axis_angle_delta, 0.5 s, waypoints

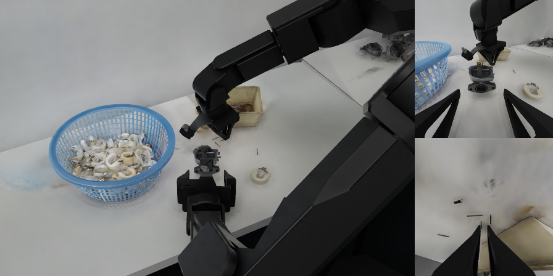R 492 -33 13, -9 -27 -96, 95 -32 1, 12. L 414 142 46, 60 -78 -14, -79 -61 0, 78. Camera -98 795 839, 48 -61 -64, -79 -62 0

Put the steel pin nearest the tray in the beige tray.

right position: -0.1 0.3 0.2; rotation: 0.90 0.41 0.15 0.8; gripper: 0.0
left position: 0.0 0.0 0.0; gripper: 8.0
